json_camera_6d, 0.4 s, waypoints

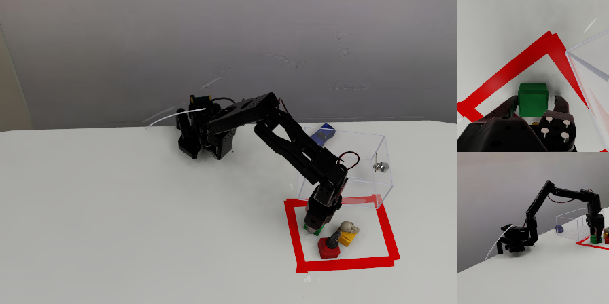R 162 132 813, -5 61 79, 54 -65 54, 39. Camera 730, 6 -60 -79
{"arm": {"position": [0.162, 0.132, 0.813], "rotation": [-0.842, -0.451, 0.297, 0.537, -0.647, 0.541], "gripper": 0.039}}

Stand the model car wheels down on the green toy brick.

{"arm": {"position": [0.177, 0.059, 0.751], "rotation": [-0.890, -0.297, 0.347, 0.452, -0.675, 0.583], "gripper": 0.041}}
